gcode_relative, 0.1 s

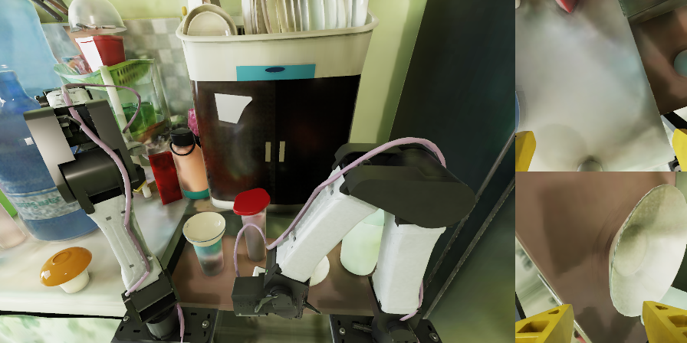R 109 -55 75, 62 -15 -77, 74 -21 64, 46. L 254 405 290, 24 -9 -97, -35 -94 0, 94. Camera -247 -6 633, 85 8 -52, 7 -100 -4

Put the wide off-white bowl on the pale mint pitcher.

T1 G91 G1 X0.2 Y0.4 Z0.0 A0.0 B0.0 C0.0 S47.2
T2 G91 G1 X0.0 Y0.0 Z0.0 A0.0 B0.0 C0.0 S94.4
